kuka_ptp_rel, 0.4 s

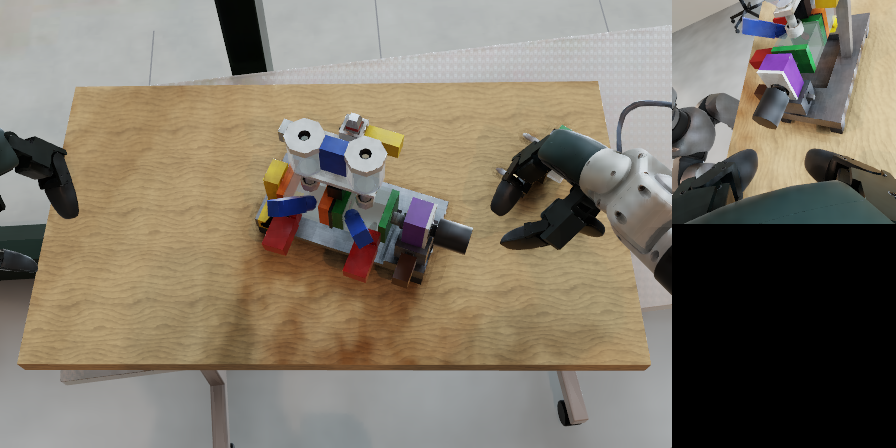R joints -73 -62 76 13 48 38 14, 336 -136 163, -27 76 -60, 93 5 -36, 37, tips -27 55 125, -25 98 122, -53 37 50. L joints -34 76 -9 20 -11 -4 -55, 281 262 249, -34 -59 -74, 92 -36 -14, 48, tips 21 51 121, 23 107 118, 49 35 47. Camera 1 3 803, 46 3 -89, 1 -100 -3

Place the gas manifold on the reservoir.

R: PTP_REL {A1 -3.54, A2 0.58, A3 7.07, A4 -4.71, A5 -17.36, A6 -5.03, A7 -5.28}
R: GRIP(34.1)
L: GRIP(53.7)
